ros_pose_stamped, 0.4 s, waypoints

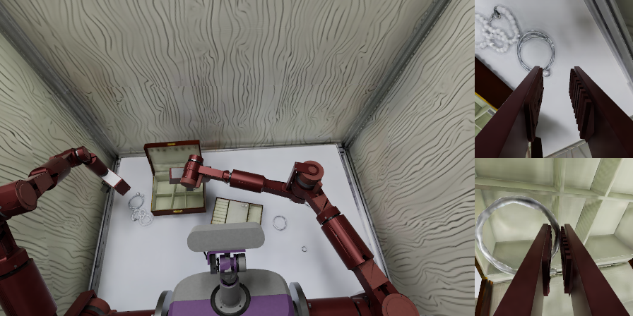R 522 182 91, 15 27 -95, -11 96 26, 6. L 501 459 122, 0 0 -100, 61 79 0, 20. Camera 52 -20 1142, 48 -2 -87, -6 -100 -1
right_pose: {position: {x: 0.5217, y: 0.1825, z: 0.0911}, orientation: {x: -0.047, y: 0.987, z: 0.135, w: 0.081}}
right_gripper: {position: 0.0064}
left_pose: {position: {x: 0.5007, y: 0.4585, z: 0.1215}, orientation: {x: 0.325, y: 0.946, z: -0.001, w: 0.002}}
left_gripper: {position: 0.0196}

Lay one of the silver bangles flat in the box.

right_pose: {position: {x: 0.5309, y: 0.1793, z: 0.0722}, orientation: {x: -0.047, y: 0.987, z: 0.132, w: 0.080}}
right_gripper: {position: 0.0000}
left_pose: {position: {x: 0.5007, y: 0.4584, z: 0.1215}, orientation: {x: 0.325, y: 0.946, z: -0.001, w: 0.001}}
left_gripper: {position: 0.0193}
